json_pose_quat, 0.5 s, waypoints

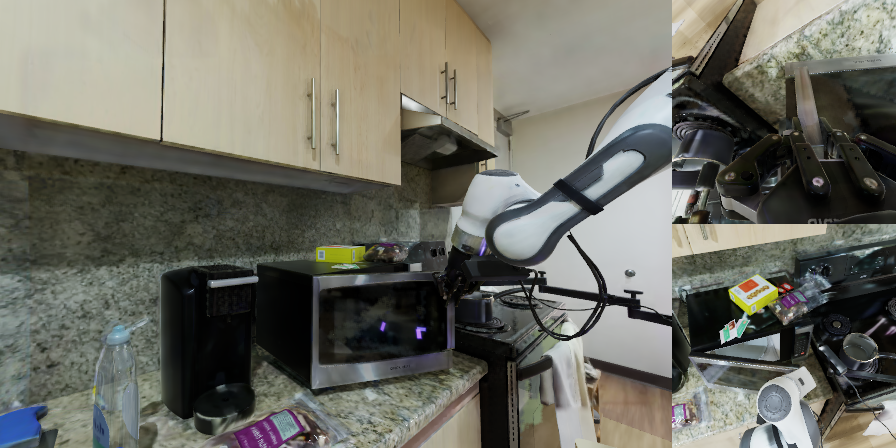R 396 -223 178, 31 -40 -87, 80 61 0, 25. Camera 327 539 353, 47 -88 4, -88 -47 0
{"arm": {"position": [0.396, -0.223, 0.178], "rotation": [0.233, 0.430, 0.865, -0.113], "gripper": 0.025}}

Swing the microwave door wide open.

{"arm": {"position": [0.348, -0.112, 0.178], "rotation": [0.217, 0.529, 0.808, -0.141], "gripper": 0.000}}
